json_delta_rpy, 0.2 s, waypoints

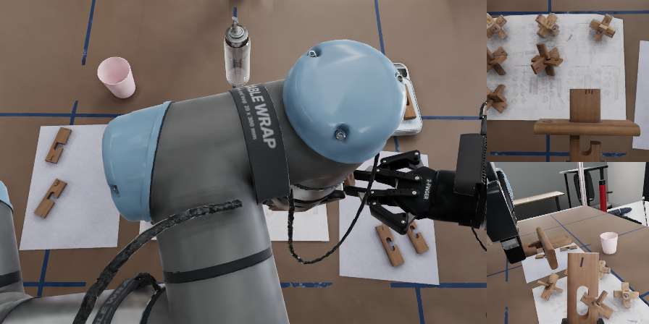R 349 -207 256, 28 85 -44, 91 -38 -15, 28. L 309 -84 300, 4 1 -100, 0 -100 -1, 28. Camera 182 -25 809, 34 -1 -94, 0 -100 1

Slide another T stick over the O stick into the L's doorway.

{"right": {"position": {"x": -5.3, "y": 50.7, "z": 14.8}, "rotation": {"roll": 12.6, "pitch": -16.9, "yaw": 2.6}, "grip": 0.00}, "left": {"position": {"x": -0.5, "y": 0.0, "z": -0.3}, "rotation": {"roll": -0.3, "pitch": 0.2, "yaw": 0.2}, "grip": 0.00}}
